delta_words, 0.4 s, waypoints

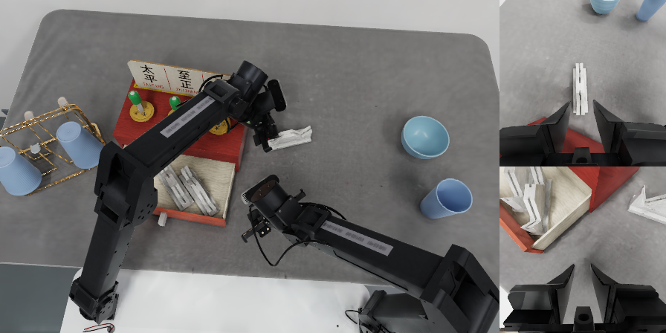R 53 832 227, -27 89 36, 81 1 59, 30. L 76 781 425, 55 82 13, 25 -2 -97, 38. Camera 876, 2 92 38, 100 -2 0

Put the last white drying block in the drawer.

R right 0 tipaway 0 open 1 L right 12 down 19 away 12 tipaway 1 open 1
